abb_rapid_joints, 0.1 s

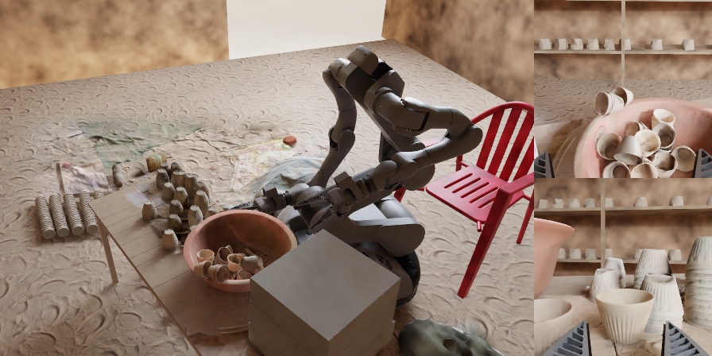R joints -68 2 -7 -57 -6 50 -4, 490 -132 20, 99 11 -2, 11 -99 0, 63. L joints 127 -3 -8 -163 -6 16 -6, 346 249 259, 94 -2 -34, -1 -100 2, 119. Camera 912 1414 1310, -29 -77 -56, -94 35 0
T_ROB_R: MoveAbsJ [-68.2,2.2,-6.9,-56.7,-6.4,49.9,-4.1], vmax, fine, tool0;
T_ROB_R: g_MoveTo 62.7;
T_ROB_L: MoveAbsJ [126.9,-3.0,-7.6,-163.0,-6.2,16.1,-5.6], vmax, fine, tool0;
T_ROB_L: g_MoveTo 119.1;

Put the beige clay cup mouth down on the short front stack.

T_ROB_R: MoveAbsJ [-62.3,2.6,-7.0,-48.4,-6.2,53.4,-4.2], vmax, fine, tool0;
T_ROB_R: g_MoveTo 63.4;
T_ROB_L: g_MoveTo 118.8;
